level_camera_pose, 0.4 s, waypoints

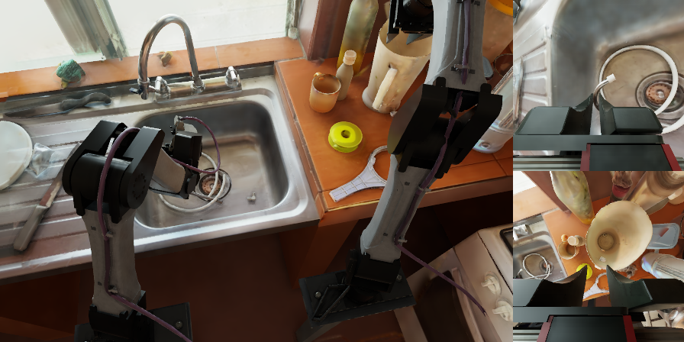R 304 460 617, 6 79 61, 100 -1 -9, 39. L -252 795 488, -47 58 67, 85 50 16, 11. Camera 907, 0 85 52, 100 0 0
R576615404506579561600499491039 L437699372453558567585550516011

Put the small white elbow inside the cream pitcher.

R571614400507579560600498490040 L436688374445546570578558523000
